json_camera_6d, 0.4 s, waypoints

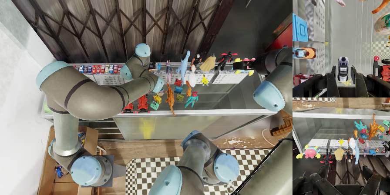R 408 -127 711, -2 -9 100, -100 3 -2, 87. L -22 -117 1146, -1 40 92, 2 92 -40, 38. Camera 1033, 1 -40 -92
{"right": {"position": [0.408, -0.127, 0.711], "rotation": [0.024, 0.995, 0.092, -1.000, 0.026, -0.016], "gripper": 0.087}, "left": {"position": [-0.022, -0.117, 1.146], "rotation": [1.000, -0.018, 0.017, 0.023, 0.918, -0.397], "gripper": 0.038}}

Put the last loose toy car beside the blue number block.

{"right": {"position": [0.408, -0.127, 0.711], "rotation": [0.024, 0.995, 0.092, -1.000, 0.026, -0.016], "gripper": 0.087}, "left": {"position": [-0.022, -0.112, 1.156], "rotation": [1.000, -0.018, 0.017, 0.023, 0.917, -0.398], "gripper": 0.026}}
